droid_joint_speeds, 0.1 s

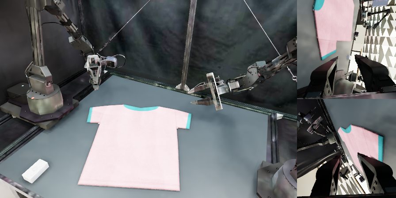R joints -59 22 26 83 63 -26, 254 -86 98, -28 87 -40, -20 -46 -87, 38. L joints 88 11 44 -42 92 67, 147 316 104, -64 -66 -39, -28 -27 92, 38. Camera -472 -222 588, 74 34 -57, 43 -90 2

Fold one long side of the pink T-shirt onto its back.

[0.02, -0.54, -0.05, -0.81, -0.23, 0.97, 0.30, -0.12, -0.56, -0.07, 0.16, -0.02, -0.52, 0.30]
